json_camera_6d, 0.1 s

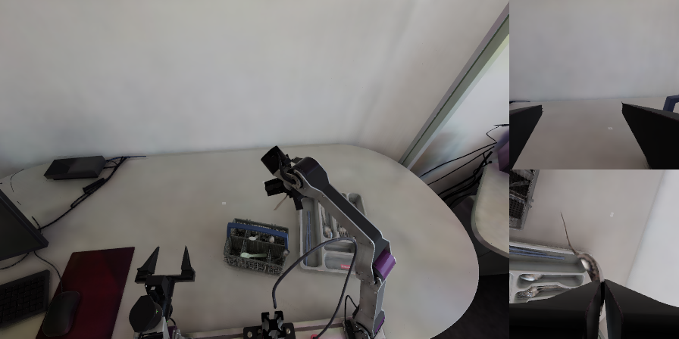R 123 43 738, 15 6 99, -26 -96 10, 3. L -258 252 694, -3 -77 64, 100 -2 2, 87. Camera 906, -2 -66 -75
{"right": {"position": [0.123, 0.043, 0.738], "rotation": [-0.953, 0.274, 0.132, -0.262, -0.960, 0.103], "gripper": 0.003}, "left": {"position": [-0.258, 0.252, 0.694], "rotation": [0.000, -0.642, -0.767, 1.000, -0.021, 0.017], "gripper": 0.087}}

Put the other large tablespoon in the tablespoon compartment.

{"right": {"position": [0.140, 0.048, 0.754], "rotation": [-0.975, 0.115, 0.189, -0.105, -0.993, 0.062], "gripper": 0.000}, "left": {"position": [-0.258, 0.252, 0.694], "rotation": [0.000, -0.642, -0.767, 1.000, -0.021, 0.017], "gripper": 0.087}}
